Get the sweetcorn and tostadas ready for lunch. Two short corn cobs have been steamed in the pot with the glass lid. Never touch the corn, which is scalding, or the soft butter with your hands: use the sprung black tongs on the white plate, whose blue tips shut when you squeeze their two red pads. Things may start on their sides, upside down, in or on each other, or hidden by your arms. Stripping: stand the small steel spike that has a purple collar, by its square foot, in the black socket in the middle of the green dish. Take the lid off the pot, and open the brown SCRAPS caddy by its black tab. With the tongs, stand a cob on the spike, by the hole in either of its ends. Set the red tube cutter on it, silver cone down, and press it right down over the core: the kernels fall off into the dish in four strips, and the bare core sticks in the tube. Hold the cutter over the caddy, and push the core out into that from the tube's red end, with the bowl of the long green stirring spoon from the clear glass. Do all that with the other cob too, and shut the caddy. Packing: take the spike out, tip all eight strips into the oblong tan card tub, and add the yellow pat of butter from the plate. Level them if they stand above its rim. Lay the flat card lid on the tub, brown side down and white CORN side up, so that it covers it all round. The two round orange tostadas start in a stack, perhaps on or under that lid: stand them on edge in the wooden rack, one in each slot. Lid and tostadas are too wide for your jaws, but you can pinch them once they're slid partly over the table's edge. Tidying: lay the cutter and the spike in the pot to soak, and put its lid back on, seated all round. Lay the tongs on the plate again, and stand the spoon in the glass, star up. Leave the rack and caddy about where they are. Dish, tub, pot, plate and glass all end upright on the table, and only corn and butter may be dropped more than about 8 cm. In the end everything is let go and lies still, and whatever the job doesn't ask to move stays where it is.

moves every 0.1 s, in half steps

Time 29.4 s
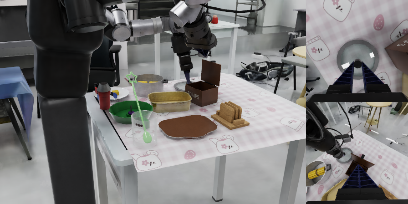C522 R550575559533566567590500455000e523498453 L539619597525597500501500400025e462546580

hold
hold
L500500500502502499540
L500500500502502499540
L498502501500500500540
L496502501498500501524
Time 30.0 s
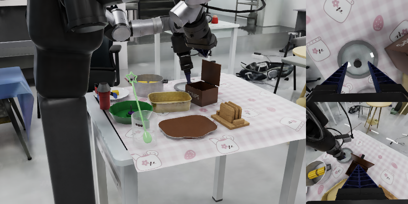C522 R550575559533566567590500455000e523498453 L539618597526597501500501400069e461546580

L496502501500500500509
L496502501
L496504501
L496504501
L496504501
L496502501
hold
L498484501
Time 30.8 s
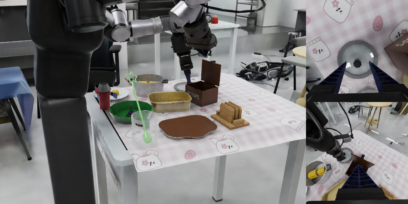C522 R550575559533566567590500455000e523498453 L539618597526597501500501400075e461546580

L496466501
L501442502
L502428501
L504454501
L502486501
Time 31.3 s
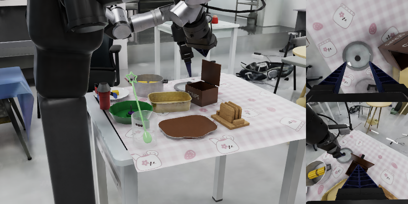C522 R550575559533566567590500455000e523498453 L540606597526596501500501400075e461544582

L496502501
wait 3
L503498503499498498500e498502501
L515496517503494489500e489508505
L532490533508488477500e478520510
L541480551509484466500e466528514
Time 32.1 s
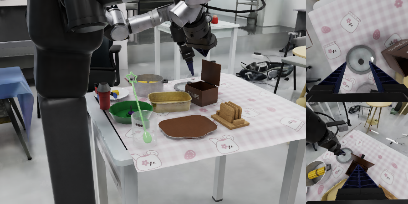C522 R550575559533566567590500455000e523498453 L544605602537593506507504400075e457547584

L550462561510482456500e456534514
L549442571515480448500e445538518
L543420571515480442500e436540518
L532394570516482437500e428538516
L517370562517484433500e421536516
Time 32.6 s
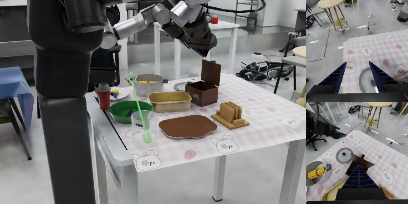C522 R550575559533566567590500455000e523498453 L555583620576560526528506404075e442556588

L500346544517488429500e416534513
L479332522518496431500e413530510
L462324498518502433500e415522507
L447324475518508437500e418516504
L438338449517514443500e423512501
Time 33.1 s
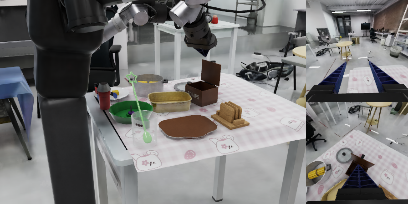C522 R550575559533566567590500455000e523498453 L547539621595500531531501405075e421562590

L433350438515514450500e430506501
L434374429513516459500e440502500
L441398429514516467500e449500498
L453430445510514476500e462500498
L472460466506508486500e479500498
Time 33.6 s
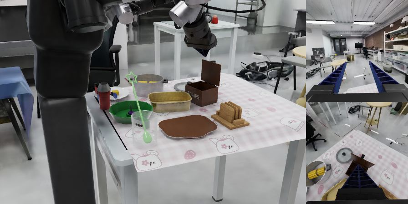C522 R550575559533566567590500455000e523498453 L533512606593468517519503402075e408563590

L490486486503504495500e492500500
L498496494
hold
hold
hold
L498508494502500501500e495502497
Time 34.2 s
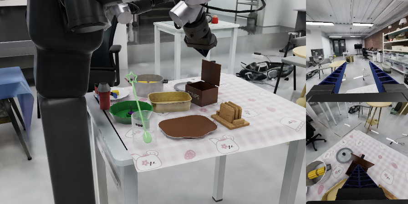C522 R550575559533566567590500455000e523498453 L532511605593467515517504402075e406562590

L497536480507504509500e479498500
L492576458513510517500e455490502
L483612440519516524500e432482502
L466644424521520529500e417474500
L446666411518524534500e406462499
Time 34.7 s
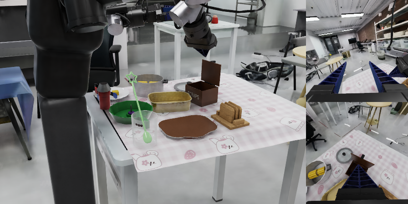C522 R550575559533566567590500455000e523498453 L527537591599484499502521402075e391557591

L420680400515528537500e402448498
L393680393510528537500e401436495
L369672387504528536500e406426491
L349652384498528536500e415414493
L337624392493522533500e428406495
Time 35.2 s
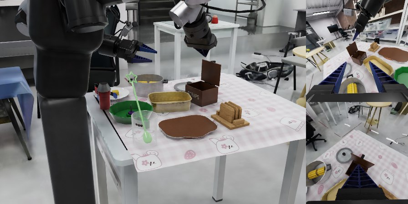C522 R550575559533566567590500455000e523498453 L495579563595516474470523407075e368539590

L335596399488516530500e441404496
L342570409485510529500e455408496
L354546423485506527500e468414497
L374526438486502525500e479424498
L399514451489498520500e489438499
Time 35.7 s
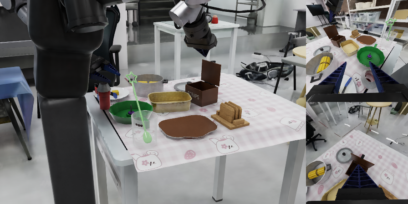C522 R550575559533566567590500455000e523498453 L458593543587534465461505408075e358518589

L428504464492498515500e494456500
L457502479494498510500e498474501
L485500492e500492500
hold
hold
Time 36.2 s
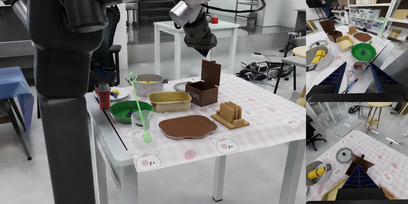C522 R550575559533566567590500455000e523498453 L450594539586538465462500408075e358513589

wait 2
L499520498
L499540498
L498534501
L498528501
L500528500
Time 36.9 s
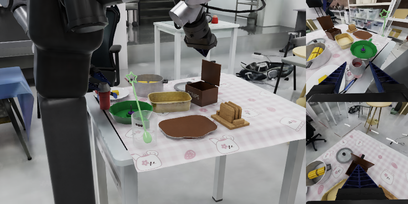C522 R550575559533566567590500455000e523498453 L450601539586538465462500408075e358519588

L500528500
L500524500
L499520502
L499516502
L500512500
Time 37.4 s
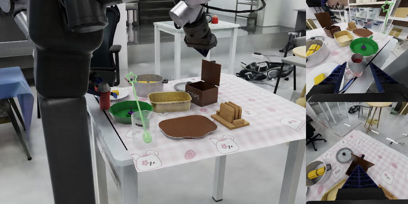C522 R550575559533566567590500455000e523498453 L450606539586538465462500408075e358523587

L500510500
L498512501
L498512501
L500510500
L501506502
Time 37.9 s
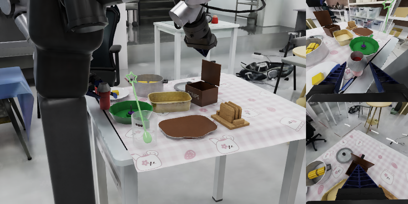C522 R550575559533566567590500455000e523498453 L450608539586538465462500408075e359525587

hold
hold
hold
L498502501500500500460
L500500500500500500460
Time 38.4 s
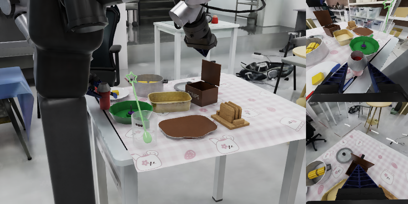C522 R550575559533566567590500455000e523498453 L450608539586538465462500408055e359526587

L500500500500500500460
L500500500500500500460
L500500500500500500460
L500500500500500500460
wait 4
L500476500
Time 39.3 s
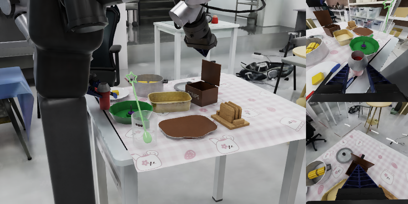C522 R550575559533566567590500455000e523498453 L450608539586538465462500408050e359525587

L500450500
L502462499
L502488499
hold
hold
L509496504499498496490e499506498
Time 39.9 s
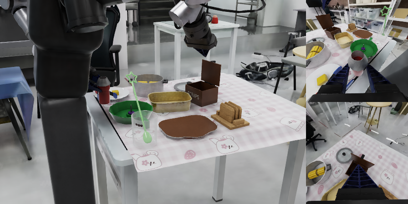C522 R550575559533566567590500455000e523498453 L450602539586537465462500408050e358522587

L536490511495490491490e496526487
L571482522489478482490e493552467
L600472532483470476490e495576452
L617460540479464469490e502594439
L627446545473462464490e515606429
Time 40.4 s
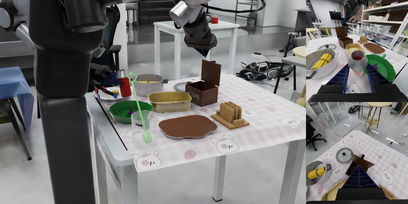C522 R550575559533566567590500455000e523498453 L473595546598515484485490402050e358538576

L629434547468462461490e530608423
L623424546466464462490e546606421
L611422541464468462490e557594422
L595426536465474464490e563580428
L577434528469480469490e562562439
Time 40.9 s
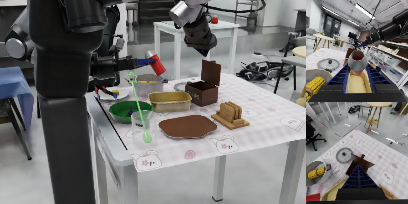C522 R550575559533566567590500455000e523498453 L501576556597481513505460408050e370562557

L553448520476486475490e549542453
L530468512486492485490e532524472
L512488505495496495490e512508490
L502496501
hold
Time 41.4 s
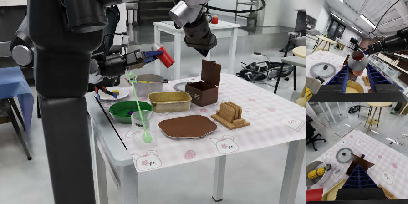C522 R550575559533566567590500455000e523498453 L507571558595475521506451413050e376567551

hold
hold
R498502501e500502500
R494506502504502507500e501506498
R485514504511506516500e502514491
R479518506515510525500e504522486
